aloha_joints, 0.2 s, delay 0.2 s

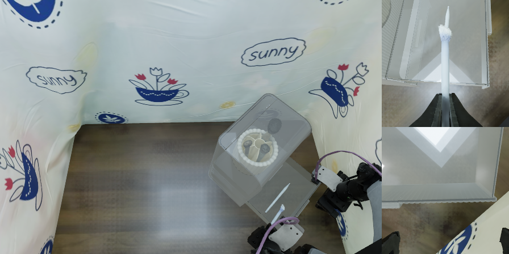R joints -34 82 56 -64 -6 -78, 201 -429 121, 7 7 -100, 68 -73 -1, 89. L joints -89 126 108 -44 -36 -34, 106 -212 159, 59 -37 -72, -66 -73 -18, 6. Camera 60 40 938, 45 -3 -89, -3 -100 2
[-1.555, 2.202, 1.879, -0.767, -0.632, -0.589, 0.07, -0.602, 1.425, 0.983, -1.113, -0.098, -1.358, 0.99]

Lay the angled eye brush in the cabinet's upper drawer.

[-1.442, 2.330, 2.064, -0.675, -0.438, -0.412, 0.00, -0.603, 1.425, 0.983, -1.113, -0.098, -1.358, 1.00]
